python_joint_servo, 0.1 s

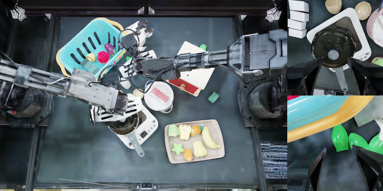R joints -9 32 -2 -37 43 74, 168 57 32, 45 27 -85, 51 -86 0, 45. L joints -10 8 13 0 67 -115, -74 85 119, 0 -2 -100, 25 -97 2, 48. Camera -187 16 799, 27 -1 -96, 0 -100 1
right.servo_j([-0.160, 0.557, -0.034, -0.640, 0.747, 1.300])
right.gripper.move(0.045)
left.servo_j([-0.169, 0.148, 0.227, 0.003, 1.166, -2.015])
left.gripper.move(0.048)

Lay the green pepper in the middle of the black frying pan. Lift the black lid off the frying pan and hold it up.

right.servo_j([-0.175, 0.595, -0.043, -0.649, 0.735, 1.310])
right.gripper.move(0.044)
left.servo_j([-0.169, 0.165, 0.252, 0.005, 1.140, -2.016])
